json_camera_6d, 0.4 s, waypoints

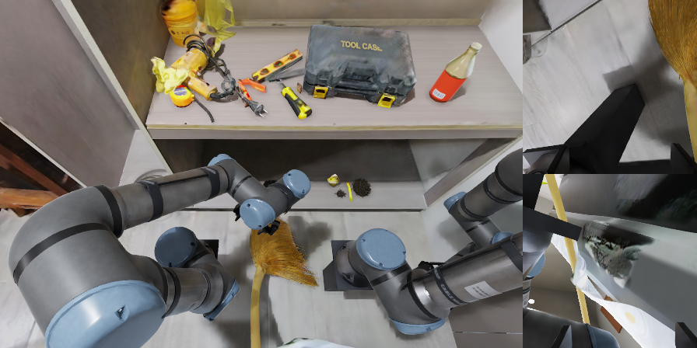R 451 386 801, -86 44 -24, 47 88 -9, 88. L -47 177 923, -45 50 74, 82 55 13, 88. Camera 622, -1 -50 -87
{"right": {"position": [0.451, 0.386, 0.801], "rotation": [-0.175, 0.189, 0.966, 0.473, 0.877, -0.086], "gripper": 0.088}, "left": {"position": [-0.047, 0.177, 0.923], "rotation": [0.340, -0.669, 0.661, 0.824, 0.551, 0.134], "gripper": 0.088}}

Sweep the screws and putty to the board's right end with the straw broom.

{"right": {"position": [0.437, 0.403, 0.801], "rotation": [-0.251, 0.229, 0.941, 0.432, 0.896, -0.103], "gripper": 0.088}, "left": {"position": [-0.038, 0.204, 0.946], "rotation": [0.380, -0.652, 0.656, 0.798, 0.590, 0.124], "gripper": 0.088}}
